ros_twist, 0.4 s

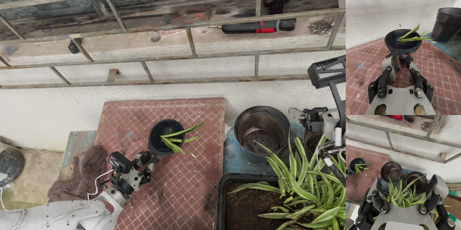R 457 -340 355, 79 22 -57, 28 -96 2, 120. L 401 113 96, 86 -47 -18, -48 -88 0, 17. Camera 151 -202 872, 45 29 -85, 14 -96 -25

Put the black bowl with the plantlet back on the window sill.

right_twist: {linear: {x: 0.000, y: 0.000, z: 0.000}, angular: {x: 0.00, y: 0.00, z: 0.00}}
right_gripper: {position: 0.120}
left_twist: {linear: {x: 0.028, y: 0.047, z: 0.222}, angular: {x: 0.00, y: 0.00, z: 0.05}}
left_gripper: {position: 0.000}
